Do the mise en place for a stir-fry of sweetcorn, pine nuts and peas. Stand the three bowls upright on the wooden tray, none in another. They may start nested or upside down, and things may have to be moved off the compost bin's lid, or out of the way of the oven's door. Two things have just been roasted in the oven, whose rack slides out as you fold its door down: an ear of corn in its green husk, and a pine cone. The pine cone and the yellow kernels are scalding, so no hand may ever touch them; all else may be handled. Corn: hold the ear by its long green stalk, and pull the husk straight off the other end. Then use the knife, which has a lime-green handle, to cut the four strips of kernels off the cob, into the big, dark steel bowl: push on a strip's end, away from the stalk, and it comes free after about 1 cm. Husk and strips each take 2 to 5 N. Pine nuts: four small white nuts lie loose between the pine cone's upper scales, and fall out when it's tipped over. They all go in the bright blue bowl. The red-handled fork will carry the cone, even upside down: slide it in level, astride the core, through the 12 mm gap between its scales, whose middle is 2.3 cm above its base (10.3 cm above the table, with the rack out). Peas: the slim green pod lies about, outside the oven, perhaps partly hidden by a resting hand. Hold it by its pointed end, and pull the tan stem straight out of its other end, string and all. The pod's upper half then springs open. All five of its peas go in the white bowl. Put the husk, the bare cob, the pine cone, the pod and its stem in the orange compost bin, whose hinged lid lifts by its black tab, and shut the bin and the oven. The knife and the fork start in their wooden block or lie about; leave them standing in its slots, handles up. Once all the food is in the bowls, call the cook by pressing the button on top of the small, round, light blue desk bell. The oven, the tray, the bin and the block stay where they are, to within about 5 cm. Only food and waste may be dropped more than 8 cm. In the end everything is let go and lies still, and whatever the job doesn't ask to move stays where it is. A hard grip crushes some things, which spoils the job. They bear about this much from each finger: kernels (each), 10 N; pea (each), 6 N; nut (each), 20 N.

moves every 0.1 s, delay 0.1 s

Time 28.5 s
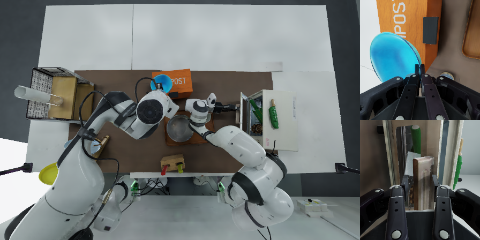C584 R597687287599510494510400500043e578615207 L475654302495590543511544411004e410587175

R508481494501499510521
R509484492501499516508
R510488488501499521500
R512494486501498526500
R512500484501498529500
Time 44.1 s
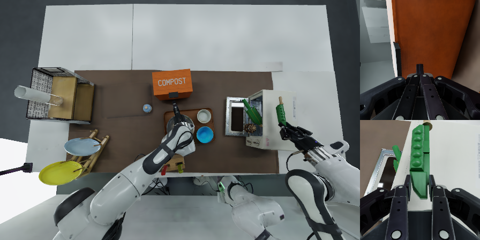C584 R638651261492570571599500511028e620590104 L489683300473535590510594466000e429597178

R501503501 L503489522
R501504501 L505478518
R501504501 L506469515
R501504501 L505459517
R501504501 L502450520
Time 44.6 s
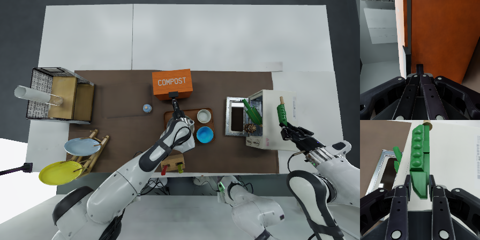C584 R638650261492570571599500511028e620590103 L489676306474533591508594468000e427596179

R501504501 L499446527
R501504501 L497447533
R501504501 L497452539498498498500
R501503501 L497456543498498498500
R501502501 L498463548498498498500
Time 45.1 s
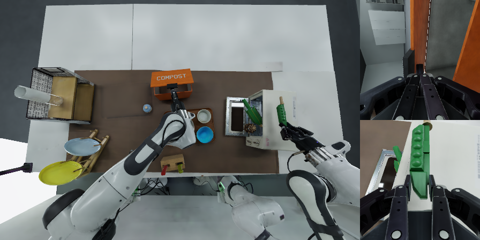C584 R638651261492570571599500511028e620590103 L487657315475532591507595468000e424595179

L499468553498498498500
L500477559498498498500
L502484563498498498500
R501498501 L503493561
R501498501 L505499558
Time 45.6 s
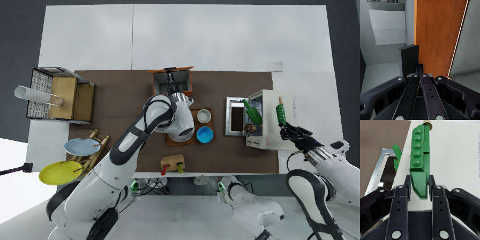C584 R638651261492571570599500511028e620590104 L483643331474533591508594468000e423599185

L507504550
L508507543
L508508537
L508508533
L508507524
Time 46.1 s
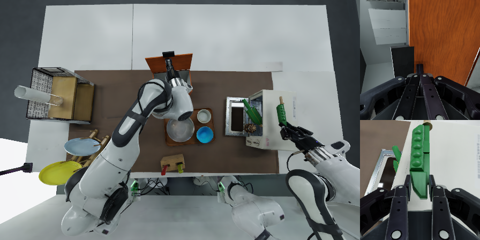C584 R638651261492570571599500511028e620590104 L482641346473533591507594468000e426609195

L508507517
L508507510
L508507507498499498500
L507507505498499498500
L507508504498499498500
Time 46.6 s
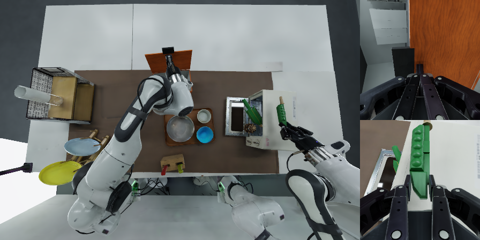C584 R638651261492570571599500511028e620590104 L483641350473532591507595468000e427613198

L506506504
L504503503
L503499502
L501497500
L500497498
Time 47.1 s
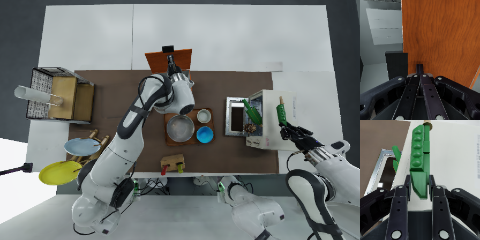C584 R638651261492570571599500511028e620590104 L485644352474534590509594467000e429616200

L498497498
L497499498
L497499498
L497500498
L498500498
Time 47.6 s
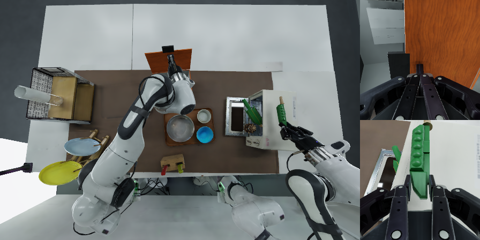C584 R638651261492570571599500511028e620590104 L485643351473534590509594467000e429617200

L498500499
L498500499
L498500499
L499500498
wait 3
L499500499
hold
hold
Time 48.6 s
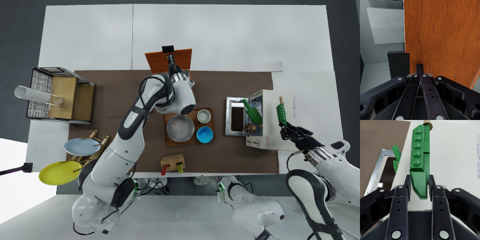C584 R638651261492570571599500511028e620590104 L484643351473534590509594467000e429617199

hold
hold
hold
hold
hold
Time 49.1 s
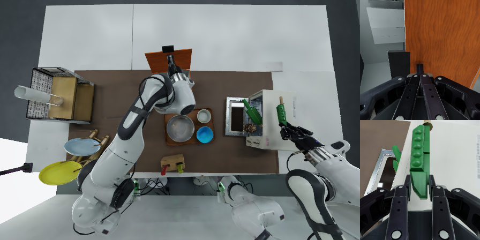C584 R638651261492570571599500511028e621590104 L484643351473534590509594467000e429614198

R483492502500492500490 L505495482500501499500
R465484505500485500490 L511490465
R438481509500474500490 L521502442494509497500
R417479510500466501490 L527514426490516496500
R406491510501462502490 L530533418486522495540
R401503509501462503490 L528548415483524495540
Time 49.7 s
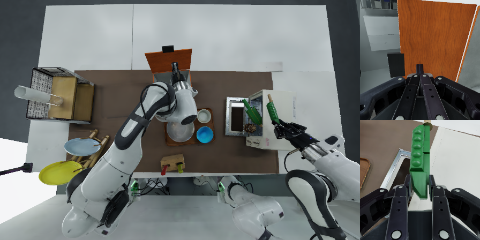C584 R622648265480572567595498531028e627591107 L492644338482539590507592461000e427606192

R403521508501463504490 L528556415481525495540
R406533508500464504490 L530559416481526496530
R413545508500466503490 L532558418481527498518
R419554510500467502490 L534555420481528500506
R427559512501471502490 L535552423482528502500
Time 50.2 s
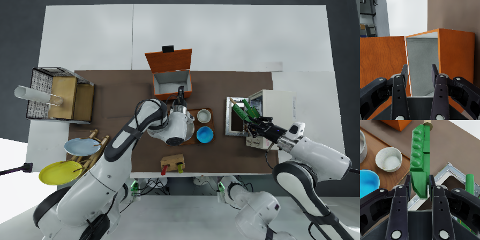C584 R588657267452571551573500569028e642592122 L504665308511560579496580440041e418593181

R433562513501473501490 L536549426483528503500
R441563513501477501490 L532539438486525502500
R446564512501479501490 L527531449489521502500
R456555511501482501490 L519515470494514501500
R463546509501485501490 L513503485498509499500
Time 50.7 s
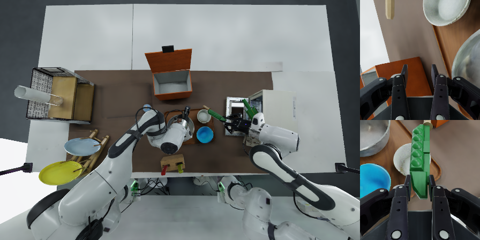C584 R563685270438572532546500589028e648593151 L514685283529577557473564428041e416592180

R477526507501490501490 L511495495500505498500
R487511506501494502490 L510492499501504498500
R495501504501497502490 L509491500501504498500
R498498502501498502490 L509491500501504498500
R497498501501498502490 L508492500501503498500
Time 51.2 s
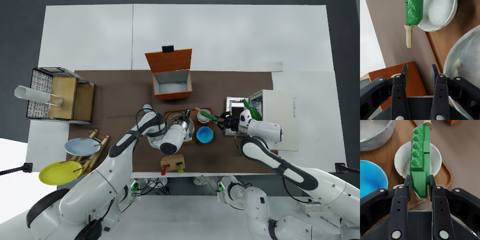C584 R558692272436572528540500592028e648595163 L515686281531577556471563428041e415591180

R497499500501498502490 L505495501
R497499499 L504497501
R497499499 L503499502
R497499499 L502500502
R497499499 L501500502
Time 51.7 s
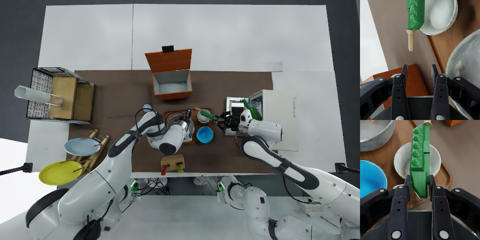C584 R558691272435571528539500592028e648595163 L516684281533576556470564429041e414591180

R497499500 L501500502
R498499500 L501500502
L501500502
L501501502
L501501501
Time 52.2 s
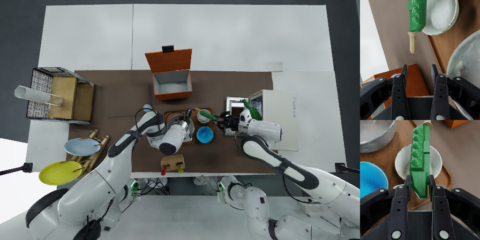C584 R557691272435571527538500592028e648595163 L517684281533576556471565430041e415591180

L501502501
L501502501
L501502501
L501502501
L501502501
L501502501
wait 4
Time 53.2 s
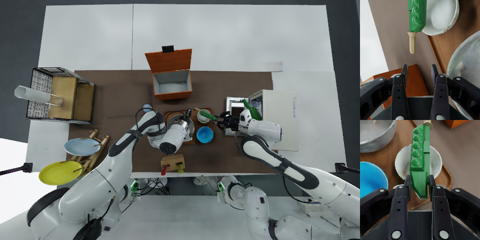C584 R557691272435571527538500592028e648595163 L517684282533576556471564429041e416592181

hold
L513504503504500499500
L526508507508501497500
L534514512509500496500
L538520516508500495500
L531521518505500496500
L523520520502500497500
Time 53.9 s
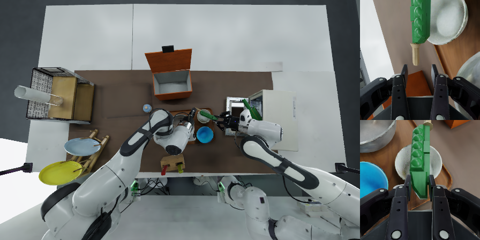C584 R557691272435571527538500592028e648595163 L524688284535571562471570435041e421596183

L515515519
L510510517
L506504512
L504500507
L502498504
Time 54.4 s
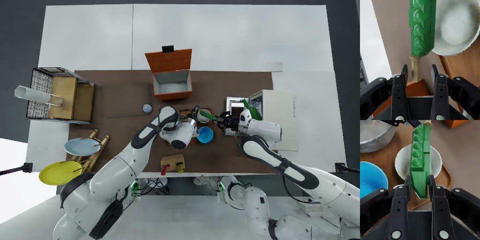C584 R558691272435571527538500592028e648595163 L529694289535570562472571436041e426603188

L501497502
L500497501
hold
hold
hold
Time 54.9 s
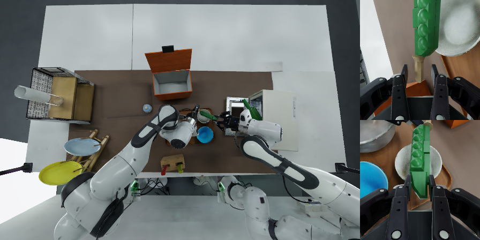C584 R558691272435571527538500592028e648595163 L530693290536569562472572436041e426603189

L500500499500499499460
L500500499500500499460
L500500500500500500460
L499500500500500500473
L499500500500500500486
